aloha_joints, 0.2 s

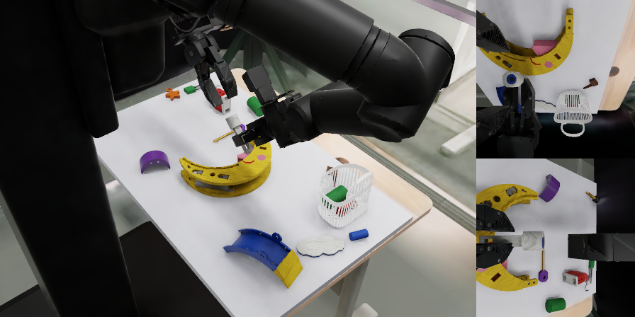R joints -55 -54 110 -112 -33 10 10, 242 -15 134, -1 71 -71, 100 1 0, 17. L joints -8 53 -39 -113 119 48 28, 247 56 196, 2 -71 -71, 0 -71 71, 80. Camera -320 -720 898, 45 58 -68, 79 -61 0
[-0.134, 0.934, -0.676, -1.967, 2.079, 0.840, 0.493, 0.74, -0.968, -0.936, 1.921, -1.949, -0.580, 0.175, 0.172, 0.16]

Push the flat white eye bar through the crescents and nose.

[-0.133, 0.903, -0.692, -1.948, 2.049, 0.835, 0.490, 0.43, -0.968, -0.936, 1.921, -1.949, -0.580, 0.175, 0.172, 0.00]
